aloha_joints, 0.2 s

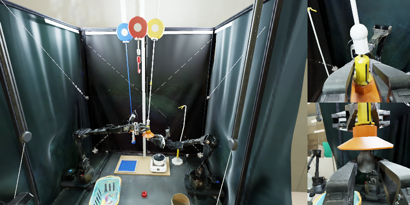R joints -27 -20 47 -38 -67 39, 42 -73 426, -22 87 45, 97 25 -1, 29. L joints -2 -7 -3 62 16 -61, 42 -63 514, 22 -97 2, -97 -22 0, 20. Camera -999 -168 1026, 96 6 -28, 6 -100 1
[-0.038, -0.126, -0.056, 1.075, 0.287, -1.063, 0.33, -0.469, -0.349, 0.825, -0.662, -1.173, 0.683, 0.47]

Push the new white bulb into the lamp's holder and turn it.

[-0.037, -0.130, -0.049, 1.107, 0.279, -1.089, 0.00, -0.466, -0.347, 0.821, -0.664, -1.167, 0.684, 0.80]
